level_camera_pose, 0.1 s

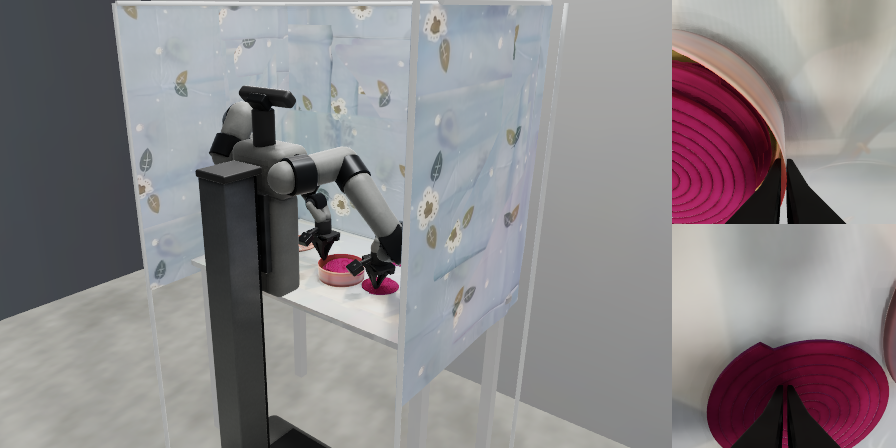R 129 836 1715, -5 99 14, -50 -15 85, 3. L -42 795 1852, 1 100 0, -76 1 65, 3. Camera 852, 0 34 94, 100 0 0
R532709679495599514450485585003 L490699713501600500424501565003

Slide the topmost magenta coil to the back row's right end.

R531710677494599513450486586003 L490699713501600500424501565000
